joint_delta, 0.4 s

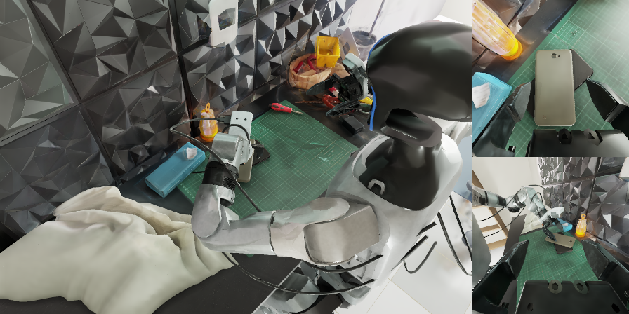R joints 7 -60 -15 -11 60 11 68, 233 -166 168, 36 92 -12, 92 -38 -12, 82. L joints -61 40 -44 -7 -71 68 10, 323 6 47, 39 -50 -78, -78 -62 0, 82. Camera -38 367 663, 45 -43 -78, -69 -73 0

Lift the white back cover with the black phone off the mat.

R420518683553483339533500
